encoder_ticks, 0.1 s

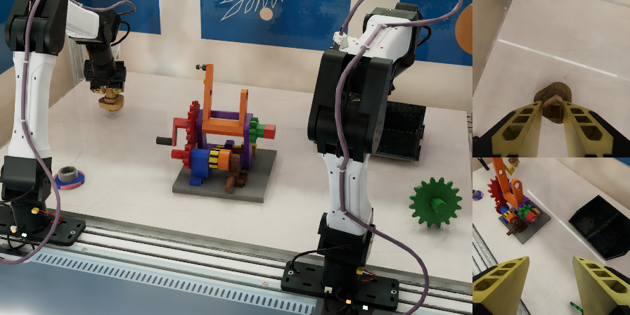R joints -10 69 68 -63 -34 -49, 273 -254 233, 45 50 -74, 74 -67 0, 61. L joints 5 117 86 -30 -7 -11, 493 365 76, 48 17 -86, 32 -95 0, 25. Camera -816 -344 756, 82 23 -52, 27 -96 0
1932,2829,2826,1330,1657,1492,61,2100,3382,3030,1712,1970,1919,25

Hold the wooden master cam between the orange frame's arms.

1932,2829,2826,1330,1657,1492,62,2101,3359,3032,1685,1969,1920,0
